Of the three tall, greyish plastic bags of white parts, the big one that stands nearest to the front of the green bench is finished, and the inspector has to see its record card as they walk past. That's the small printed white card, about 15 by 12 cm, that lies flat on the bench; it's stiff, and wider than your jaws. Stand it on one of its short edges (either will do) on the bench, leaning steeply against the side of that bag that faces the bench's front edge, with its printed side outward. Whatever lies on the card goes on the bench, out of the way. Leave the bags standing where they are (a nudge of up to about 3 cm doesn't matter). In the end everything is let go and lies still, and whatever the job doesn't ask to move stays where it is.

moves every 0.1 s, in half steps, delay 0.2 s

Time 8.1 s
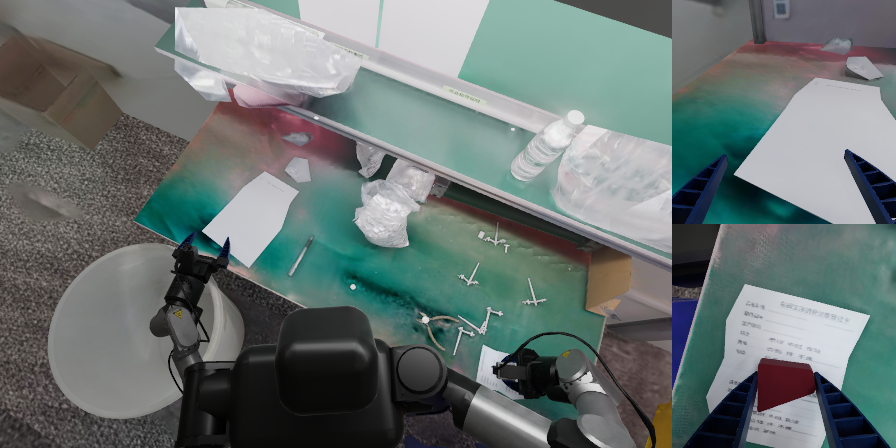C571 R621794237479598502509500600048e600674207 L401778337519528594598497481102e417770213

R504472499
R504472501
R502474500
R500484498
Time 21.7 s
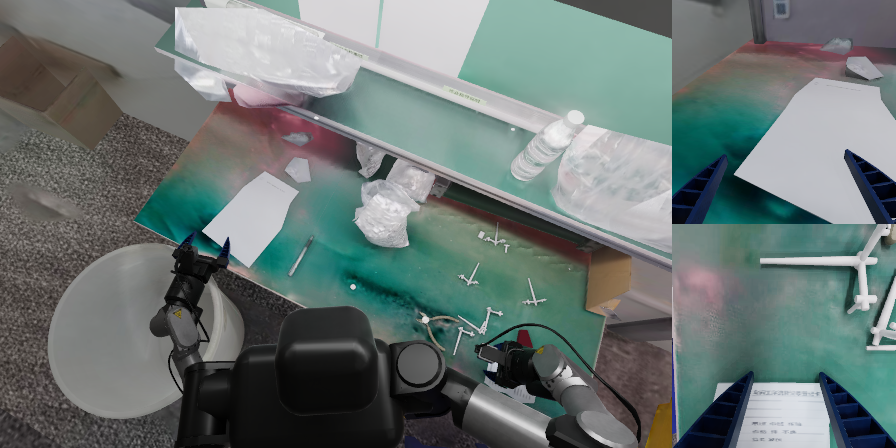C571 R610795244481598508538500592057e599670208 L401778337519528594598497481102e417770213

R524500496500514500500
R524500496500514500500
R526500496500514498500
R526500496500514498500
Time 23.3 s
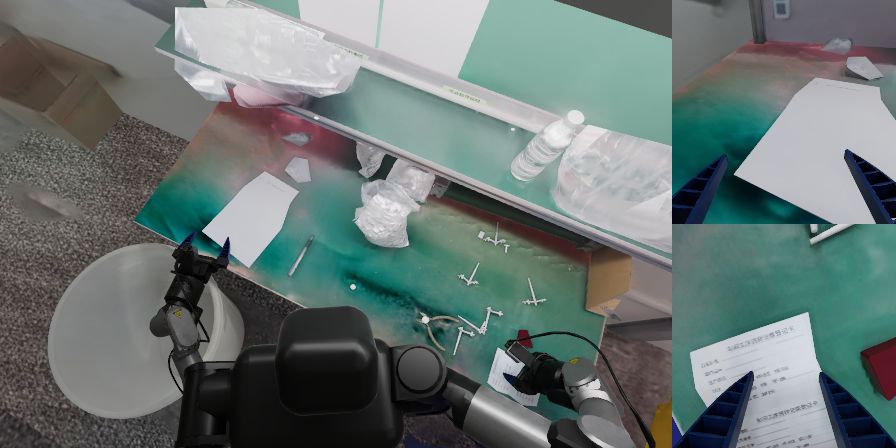C571 R627795240486598515571500570057e600674206 L401778337519528594598497481102e417770213

R522500488500514500500
R520500488500514500500
R518500489500514500500
R518500489500514500500
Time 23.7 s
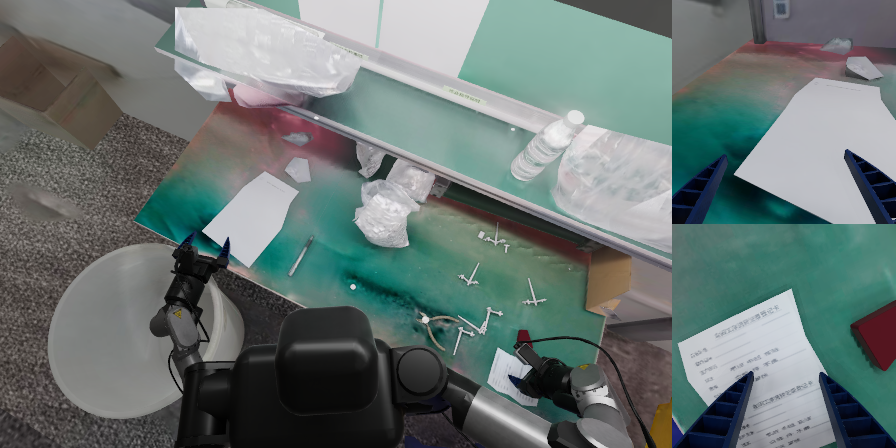C571 R631795238487598517578500562057e600675205 L401778337519528594598497481102e417770213

R518500487500514500500
R518500487500514500500
R518500485500514500500
R516500485500514500500
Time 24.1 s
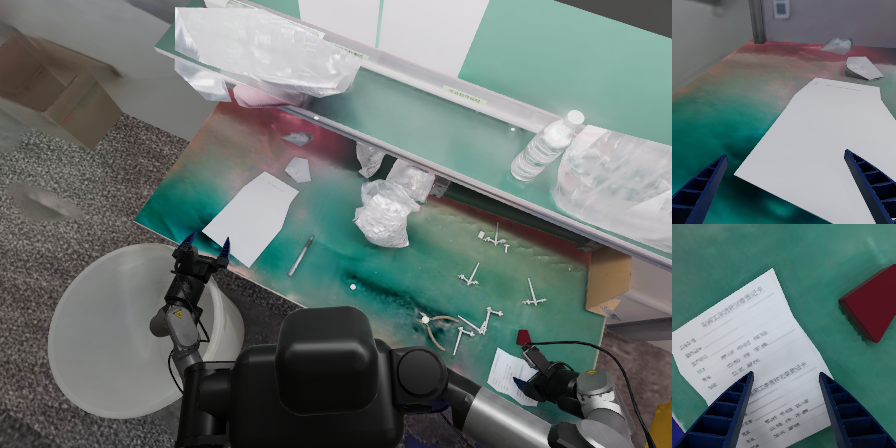C571 R635795235489598518584500554057e600676204 L401778337519528594598497481102e417770213

R516500485500514500500
R516500485500514500500
R516500485500516498500
R516500485500514500500
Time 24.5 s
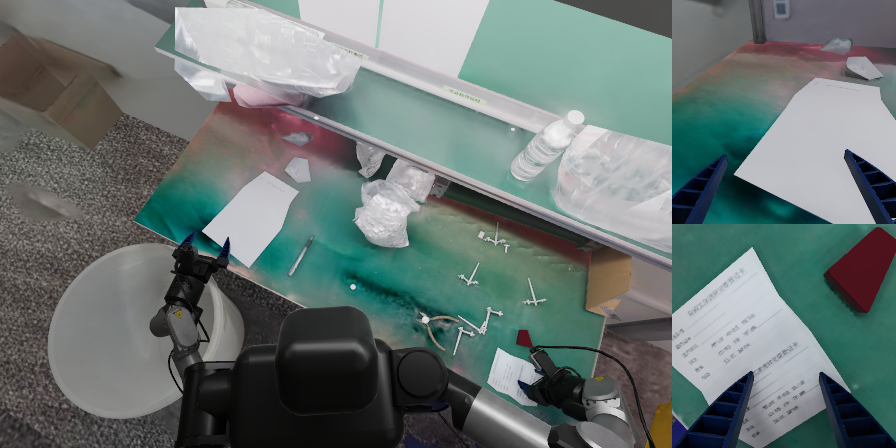C571 R638795232490598519589500546057e600677203 L401778337519528594598497481102e417770213

R517500483500514500500
R517500483500514498500
R513500483500514500500
R515500481500514500500
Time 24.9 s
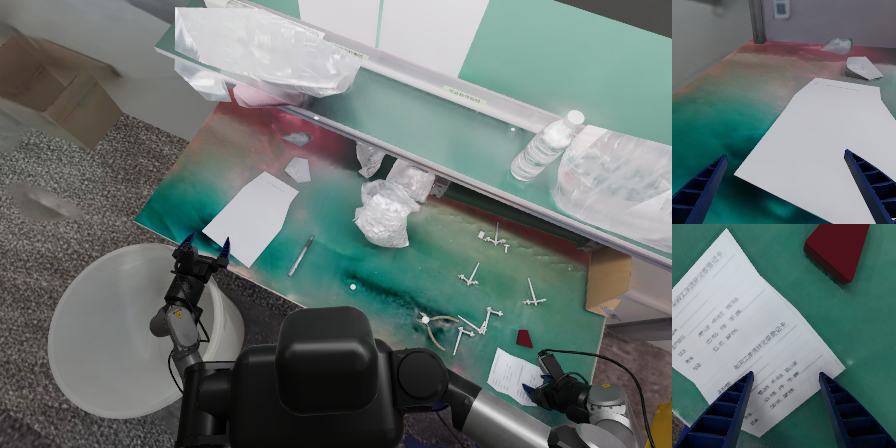C571 R641795229493598520593500536058e600678203 L401778337519528594598497481102e417770213

R515500481500514500500
R508500490500508500500
R504500497
hold
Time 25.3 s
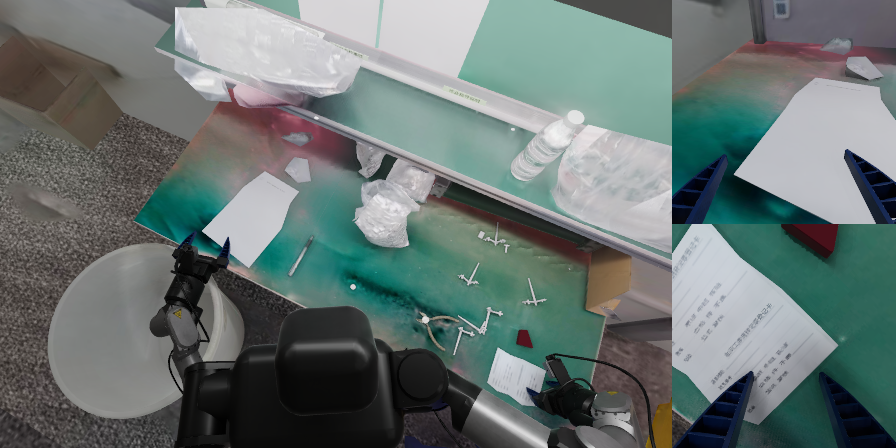C571 R643795226494598520596500527058e600679202 L401778337519528594598497481102e417770213

R497498509
R496494513
R498494513
R501486504
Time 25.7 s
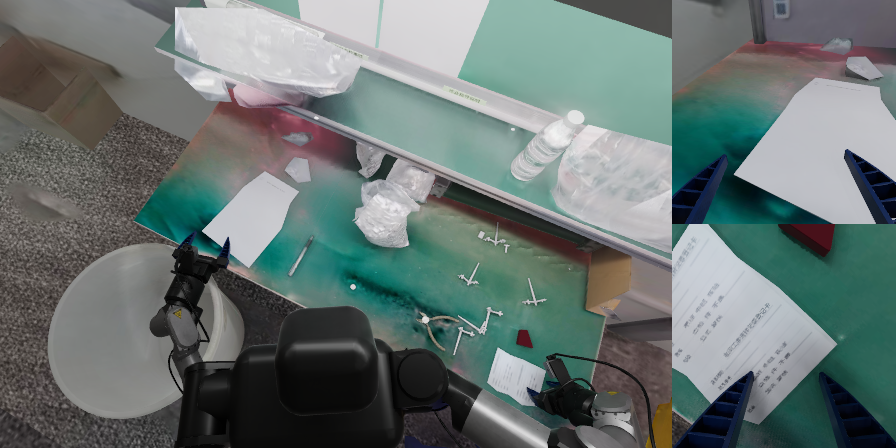C571 R643795227494598520596500526058e600679202 L401778337519528594598497481102e417770213

R500476502
R500470500
R500468498
R500476498
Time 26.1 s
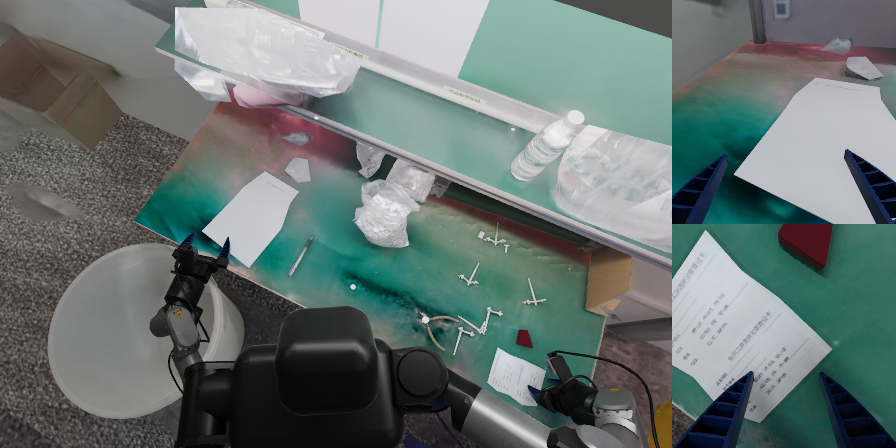C571 R643791228495598520596500527058e599677202 L401778337519528594598497481102e417770213

R500490498
hold
hold
hold
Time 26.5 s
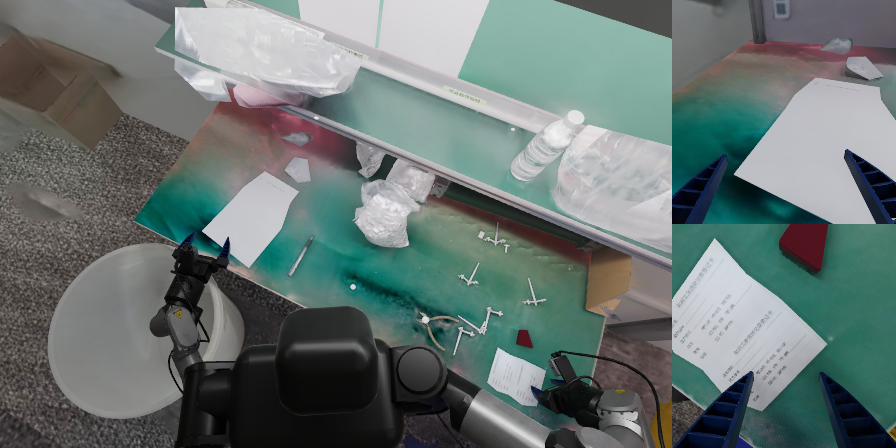C571 R643788228495598520596500527058e598674202 L401778337519528594598497481102e417770213

R500502512500516500500
R502504524500530500500
R499504520500520500500
R499504518500522500500
R500504524500532500500
R499504518500520500500
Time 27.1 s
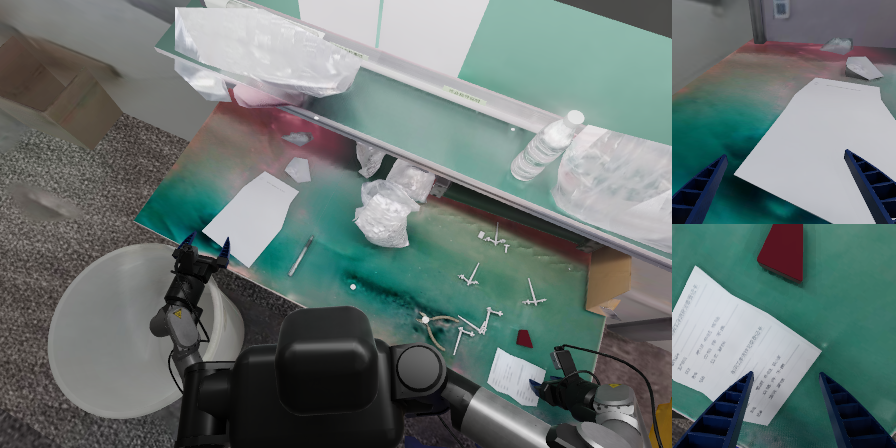C571 R643788231498598521600500510058e599672204 L401778337519528594598497481102e417770213

R499504518498520500500
R500506524498530498500
R498506521500520500500
R497504517500522500500
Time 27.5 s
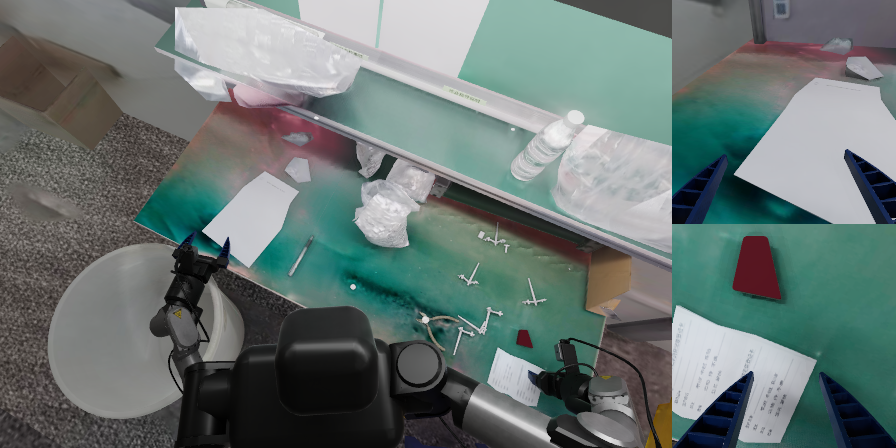C571 R644789236503598521599500489058e599670208 L401778337519528594598497481102e417770213

R502506522500532500500
R497506519498520500500
R499504518498520500500
R500504524500530500500
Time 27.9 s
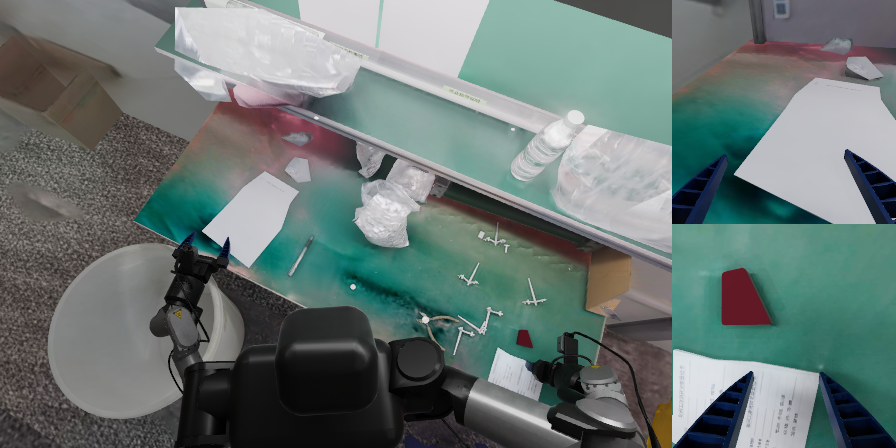C571 R643790240507598520595500470058e600668213 L401778337519528594598497481102e417770213

R499506518500522500500
R497514507498506500500
R500522500
R500520500
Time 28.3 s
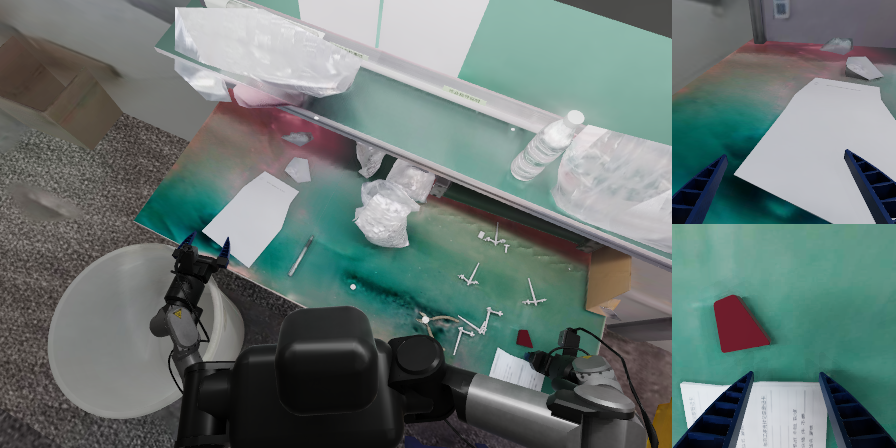C571 R643791244509598519589500455058e601667218 L401778337519528594598497481102e417770213

R502514502
R499508496e500508486
R496504489e497504480
R496502487502506500500
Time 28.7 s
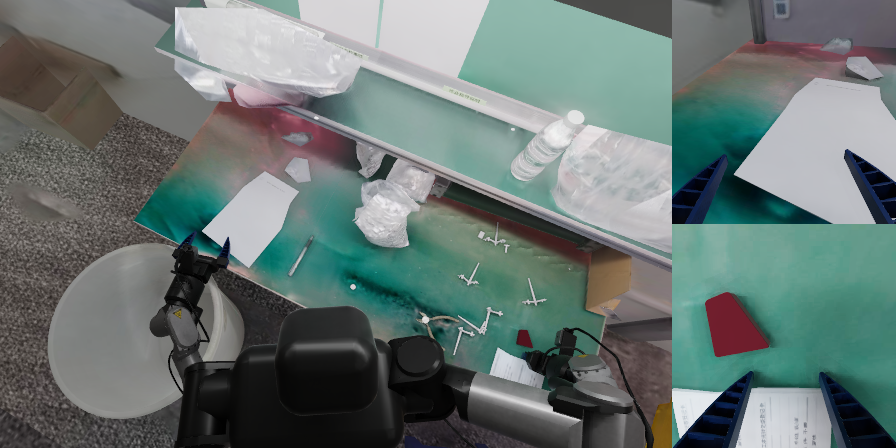C571 R643795244509598518589500455058e603669219 L401778337519528594598497481102e417770213

R497502484502510500500
R501502482500512500500
R501500480500514500500
R500500478500514500500
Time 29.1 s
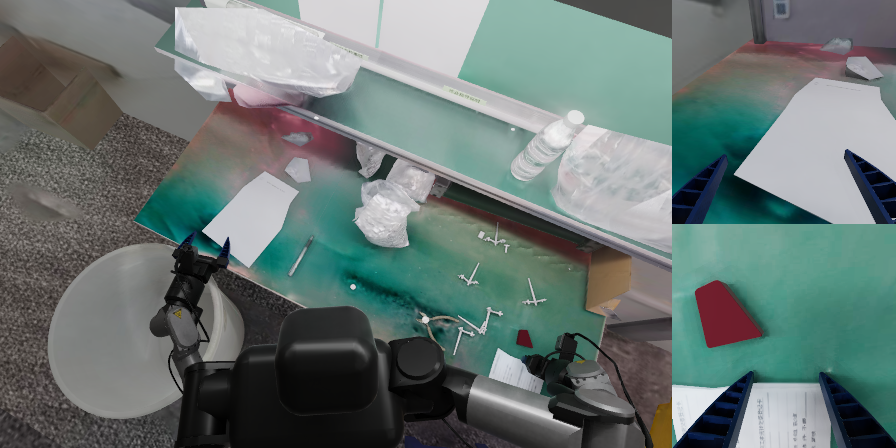C571 R643795241511598519587500451058e602669216 L401778337519528594598497481102e417770213

R500502476498514500500
R500502478498514500500
R500502476498512500500
R498500474498514500500
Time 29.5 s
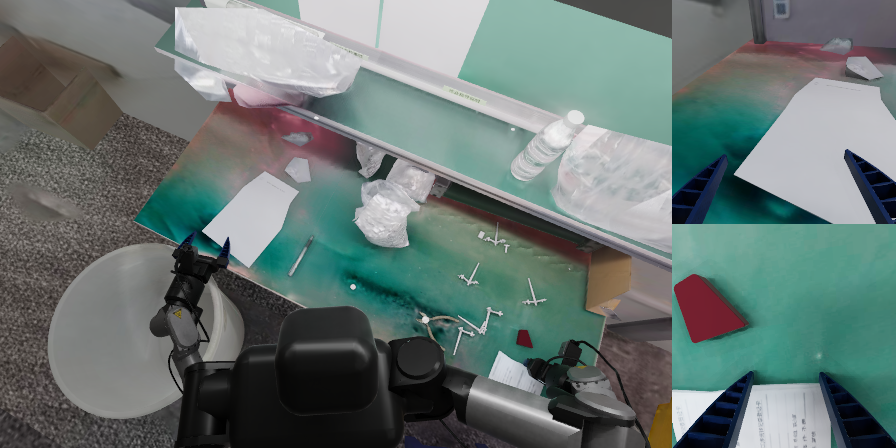C571 R643795238513598518581500442058e601668215 L401778337519528594598497481102e417770213

R498500474498514500500
R498502476500514500500
R498502478500514500500
R496502478500514500500
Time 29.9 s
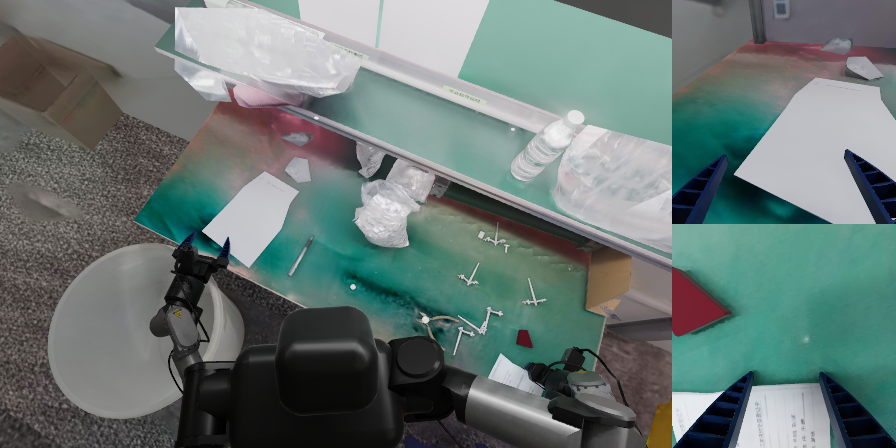C571 R643795234514598516576500434057e601668215 L401778337519528594598497481102e417770213

R494500477498514500500
R493502473498514500500
R493502473498514500500
R491502473498514502500
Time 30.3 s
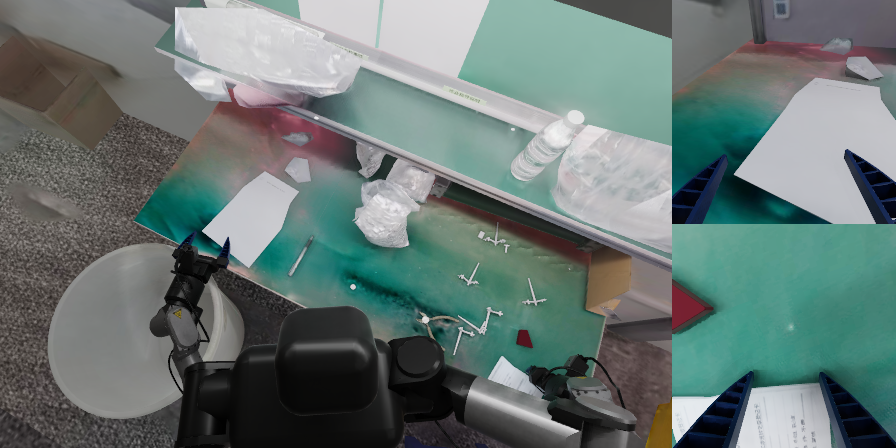C571 R643795230516598515569500427057e600667214 L401778337519528594598497481102e417770213

R491502471498514502500
R491502473498514502500
R489502473498514500500
R489502471498514500500
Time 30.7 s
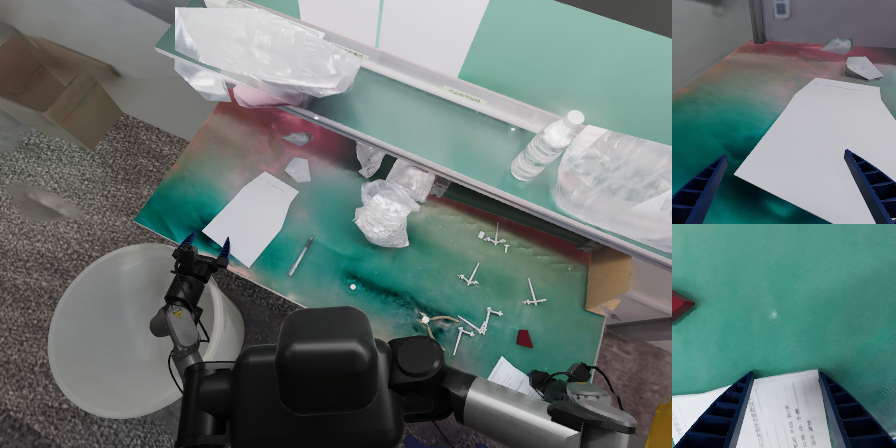C571 R643795227517598514561500421057e599666213 L401778337519528594598497481102e417770213

R489502473498514502500
R489502473498514502500
R489502471498514500500
R489500469496514501500
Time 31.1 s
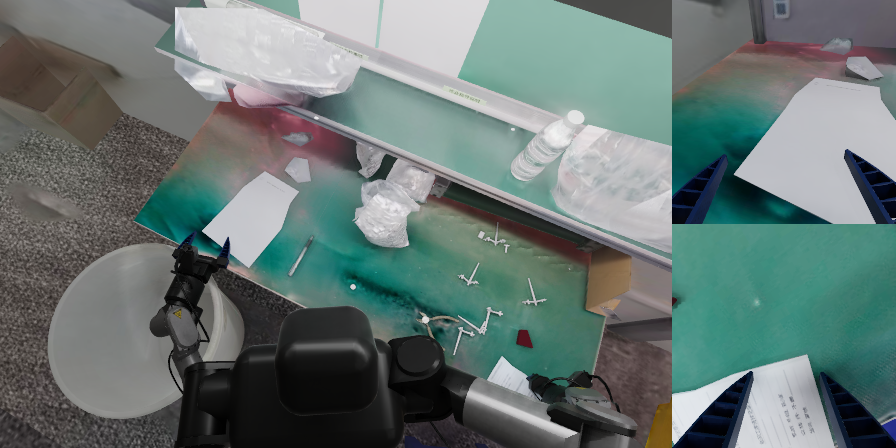C571 R641795224518598512553501415058e598666212 L401778337519528594598497481102e417770213

R487500470496514501500
R493500483498508500500e494498491
R499500492e496502490
R507498503
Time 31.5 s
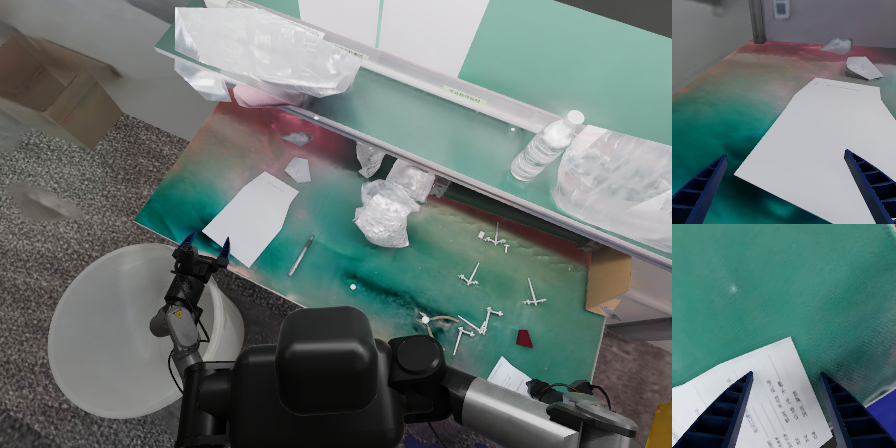C571 R639795219519598509544500410058e598665212 L401778337519528594598497481102e417770213

R511494506
R511494506
R506484501
R502476500
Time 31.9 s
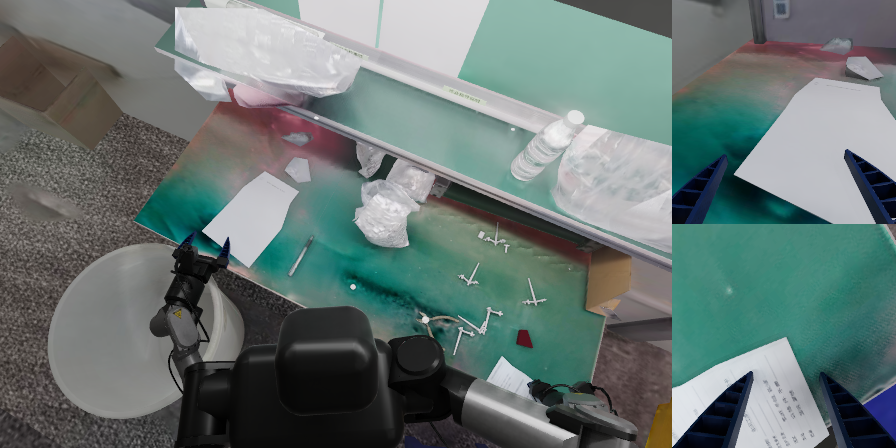C571 R640794219519598509544500410058e597664211 L401778337519528594598497481102e417770213

R502470500
R500470500
R500478500
R500490500
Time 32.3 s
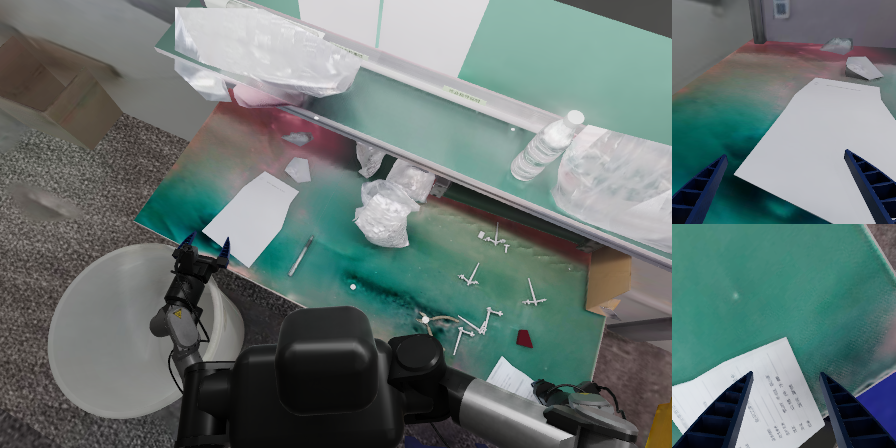C571 R641789220519598509544500410058e595662211 L401778337519528594598497481102e417770213

hold
hold
hold
R502504510500488500500
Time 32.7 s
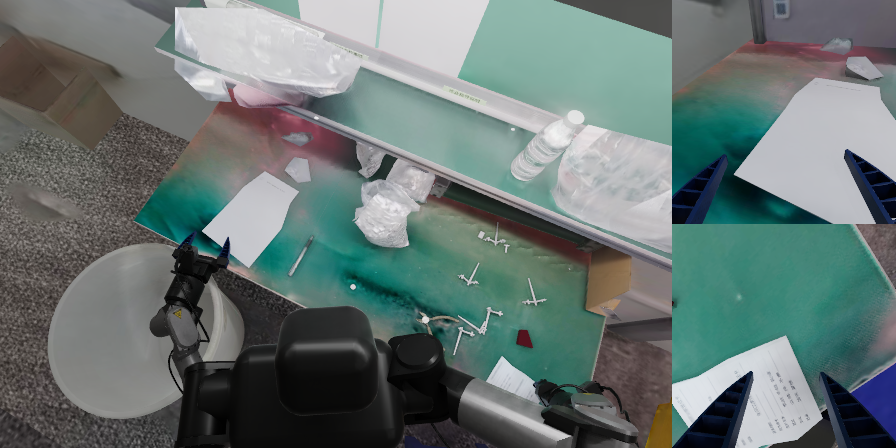C571 R641788220519598509544500410058e594660211 L401778337519528594598497481102e417770213

R502508522500478500500
R503510530500476500500
R501506520500486500500
R504506522502486500500
R502508526500478500500
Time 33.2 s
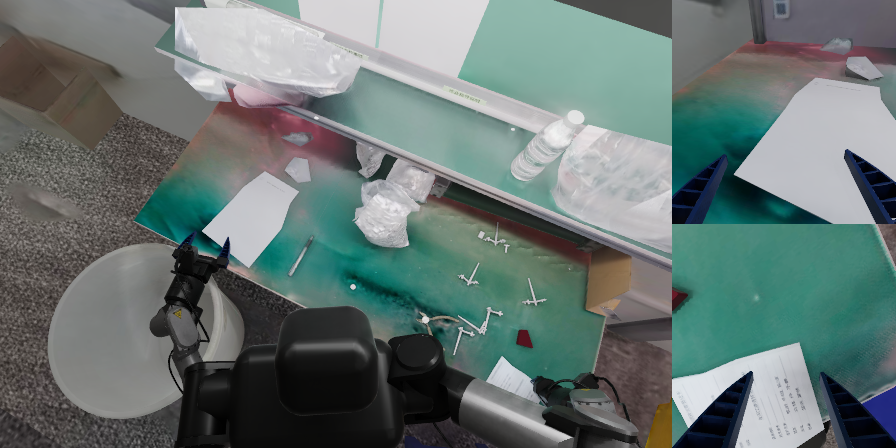C571 R641789223518598511555499416058e595661211 L401778337519528594598497481102e417770213

R503510530500476500500
R502506522500486500500e505512491
R502506522502486500500e504512489
R503508530502480500500
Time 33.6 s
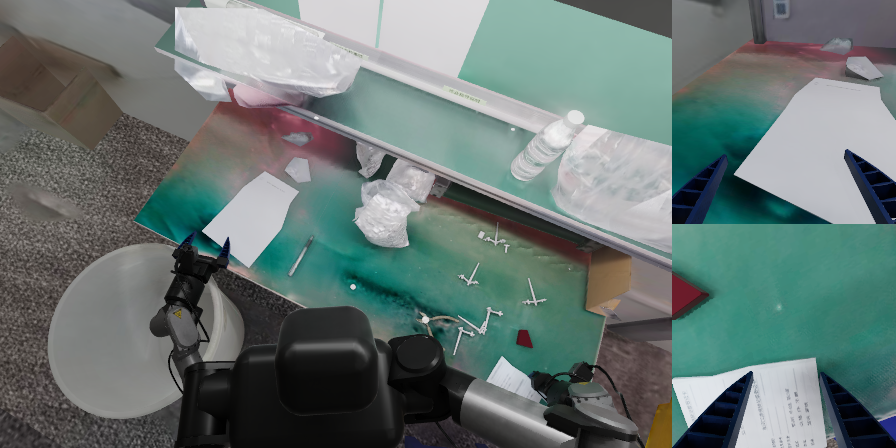C571 R641790227516598513565499424058e596663212 L401778337519528594598497481102e417770213

R503510530500478500500
R501506520500484500500
R502512510
R503520504
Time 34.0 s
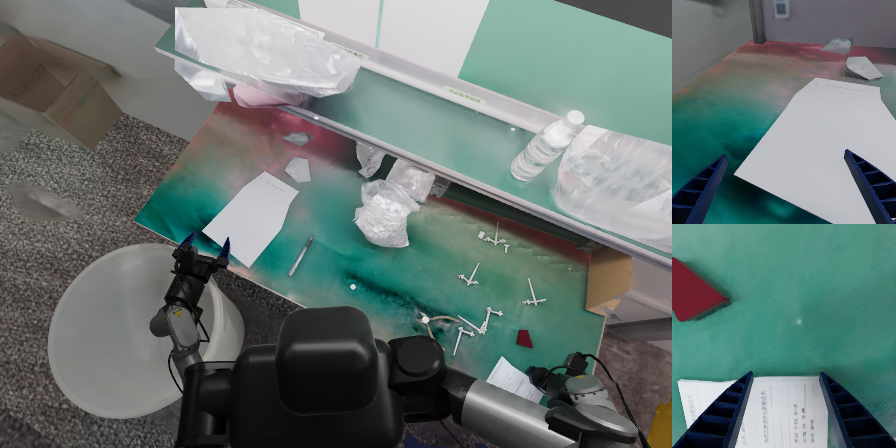C571 R642791232514598515575499433058e598665211 L401778337519528594598497481102e417770213

R502520502
R502514502
R498508498
R495504495
